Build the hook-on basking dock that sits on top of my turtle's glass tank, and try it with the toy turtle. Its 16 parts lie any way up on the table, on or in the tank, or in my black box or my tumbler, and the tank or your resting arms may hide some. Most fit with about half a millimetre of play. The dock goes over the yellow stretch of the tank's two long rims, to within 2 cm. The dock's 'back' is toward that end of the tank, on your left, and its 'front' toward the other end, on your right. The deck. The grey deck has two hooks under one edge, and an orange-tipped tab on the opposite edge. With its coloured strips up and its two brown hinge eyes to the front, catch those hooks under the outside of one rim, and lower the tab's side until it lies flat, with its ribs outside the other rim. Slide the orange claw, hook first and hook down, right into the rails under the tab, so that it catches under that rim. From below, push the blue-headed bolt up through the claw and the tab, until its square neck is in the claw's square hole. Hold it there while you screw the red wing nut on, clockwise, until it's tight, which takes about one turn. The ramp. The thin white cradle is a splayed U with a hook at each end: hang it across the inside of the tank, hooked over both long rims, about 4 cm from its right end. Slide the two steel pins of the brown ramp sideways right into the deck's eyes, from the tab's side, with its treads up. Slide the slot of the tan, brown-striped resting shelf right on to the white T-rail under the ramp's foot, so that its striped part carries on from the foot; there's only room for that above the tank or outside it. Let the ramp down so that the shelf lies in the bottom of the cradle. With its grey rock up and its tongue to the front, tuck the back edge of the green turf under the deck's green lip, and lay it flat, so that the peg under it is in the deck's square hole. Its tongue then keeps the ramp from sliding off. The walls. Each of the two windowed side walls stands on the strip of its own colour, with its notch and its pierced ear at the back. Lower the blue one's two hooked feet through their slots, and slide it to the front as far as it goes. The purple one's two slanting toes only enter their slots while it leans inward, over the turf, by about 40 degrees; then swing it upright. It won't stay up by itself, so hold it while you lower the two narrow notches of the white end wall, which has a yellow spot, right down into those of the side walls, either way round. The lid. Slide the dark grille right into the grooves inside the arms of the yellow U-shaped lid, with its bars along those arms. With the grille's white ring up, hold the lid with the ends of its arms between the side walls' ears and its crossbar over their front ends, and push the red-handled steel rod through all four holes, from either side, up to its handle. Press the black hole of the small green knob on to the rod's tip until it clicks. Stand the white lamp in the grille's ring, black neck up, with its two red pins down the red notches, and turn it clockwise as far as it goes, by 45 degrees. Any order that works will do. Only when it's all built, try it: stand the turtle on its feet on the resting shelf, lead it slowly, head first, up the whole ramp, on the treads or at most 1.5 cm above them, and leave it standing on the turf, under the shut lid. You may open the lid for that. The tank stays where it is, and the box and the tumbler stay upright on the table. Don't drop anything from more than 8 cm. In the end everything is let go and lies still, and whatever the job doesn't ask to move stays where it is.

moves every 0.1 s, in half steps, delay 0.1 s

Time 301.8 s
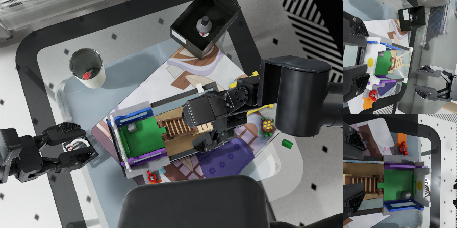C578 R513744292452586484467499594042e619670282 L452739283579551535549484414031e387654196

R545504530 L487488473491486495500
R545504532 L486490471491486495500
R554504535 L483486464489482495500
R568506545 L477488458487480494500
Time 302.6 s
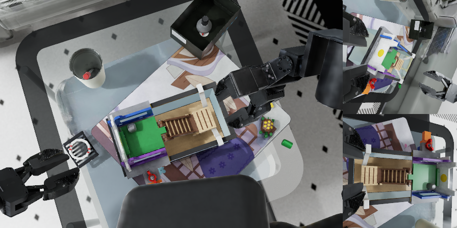C578 R533744305452586483465499594042e630655276 L445734270573551546565468431031e388644178

R547504532 L486492471491486495500
R545508530 L488492471493486496500
R554512535498500499500 L483486466490482493500
R568518545 L479486456488480490500
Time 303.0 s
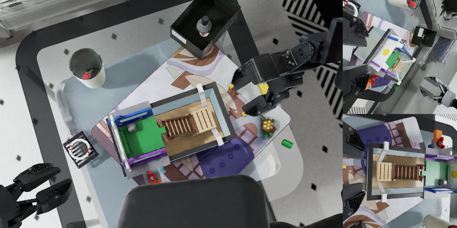C578 R542744312452586483464499593042e632651274 L441732263569552551572461442031e391639170

R547514531 L488490471492486493500
R543526525499500498500 L488490471492486493500e509468482
R547540526 L483486466490482493500e515462477
R555552533 L477488458488478492500
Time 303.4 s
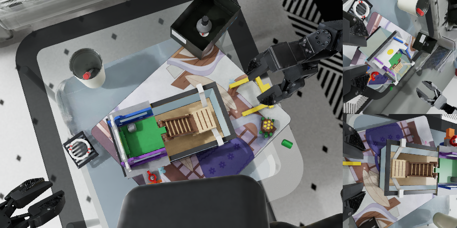C578 R551749318452586482463499593042e632652274 L438730256565552555576454454031e394633164

R539536522 L485490473493486496500
R534540518 L495498488
R534552520500498500500
R542566521e484550499
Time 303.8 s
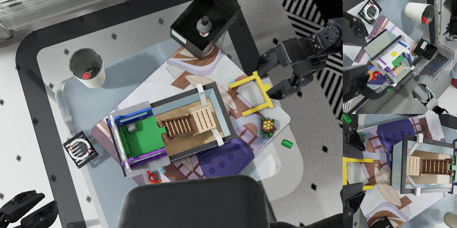C578 R558758323452586482463499593042e630657274 L436728252563553557578451460031e396629160

R533546516e488538497
R532544518
R534552525
R539560522
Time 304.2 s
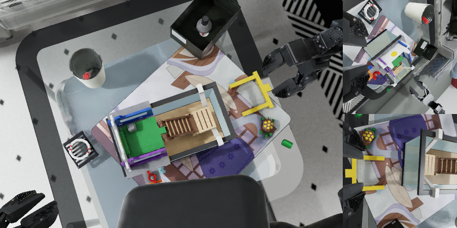C578 R563768326452586482462499593042e627665275 L436728252563553558578451460031e396629160

R532544518
R528534517
R525532516
R523532513499500498500
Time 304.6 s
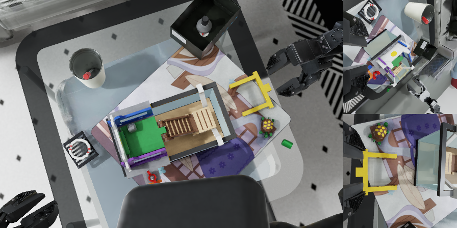C578 R568776329453586482463499593042e622671277 L436728252563552558578451460031e396629161

R521526512
R518520511
R516516509
R512512508
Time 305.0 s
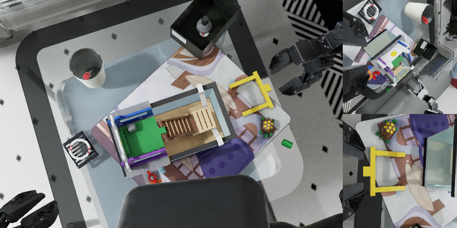C578 R571781331453586481462500593042e618675278 L436728252563552558577451460031e396629161

R511512505
R511512505
R511514505
R509510505
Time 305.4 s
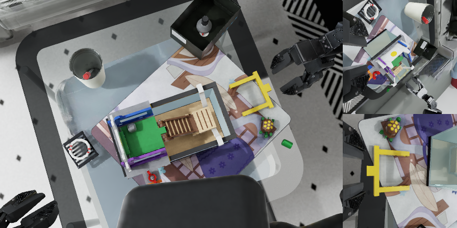C578 R572783332453586481462500593042e616677279 L436728252563552558577451460031e396629161

R508504502
R506500502
R504500501
R504500501
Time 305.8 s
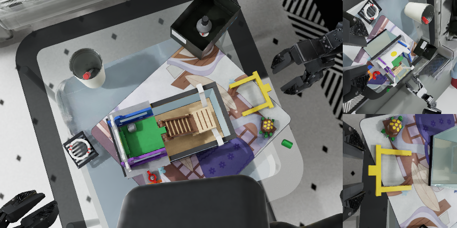C578 R573783332453586481462500593042e615678279 L436728252563552558578451460031e396629161

hold
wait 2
R493518496
R484536491502498501500
R480536490
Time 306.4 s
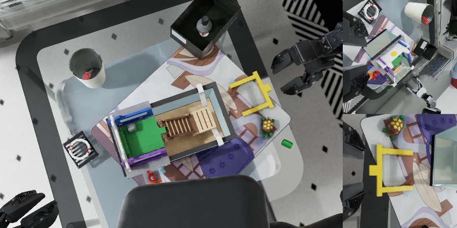C578 R571787331454587481462499592042e614679280 L436728252563552558578451460031e396629161

R489524495
R492518500
R490520497
R492512498
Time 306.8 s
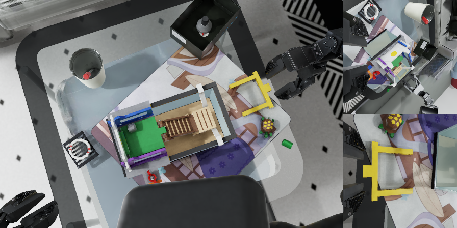C578 R569792330453587481461499592042e610682280 L436728252563552558578451460031e396629161

hold
R501500502501500498460
R501500502501500498460
R498498501500500500468
